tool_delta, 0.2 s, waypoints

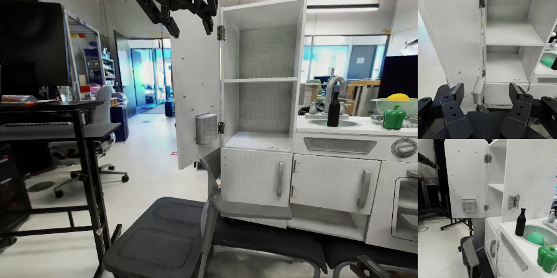R -33 -116 457, 27 50 82, 95 0 -31, 64. Camera 133, -1 25 97, 100 2 0

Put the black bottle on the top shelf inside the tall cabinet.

R495537572499495501501
